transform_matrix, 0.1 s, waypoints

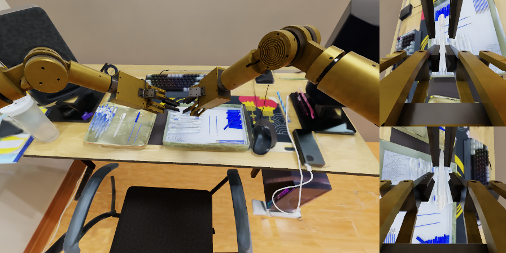R 654 -1 106, 40 48 -78, 88 3 47, 27. L 655 43 101, 35 -64 -68, -89 0 -46, 9. Camera 201 -53 558, 62 6 -78, 7 -100 -3
right matrix: -0.244 0.884 0.399 0.654 0.877 0.026 0.479 -0.001 0.413 0.467 -0.782 0.106; gripper: 0.027
left matrix: -0.293 -0.890 0.351 0.655 -0.766 -0.001 -0.643 0.043 0.572 -0.457 -0.681 0.101; gripper: 0.009

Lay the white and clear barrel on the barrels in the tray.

right matrix: -0.240 0.885 0.398 0.655 0.872 0.016 0.490 0.000 0.427 0.465 -0.776 0.104
left matrix: -0.280 -0.893 0.353 0.655 -0.772 -0.009 -0.635 0.043 0.570 -0.450 -0.687 0.102; gripper: 0.004
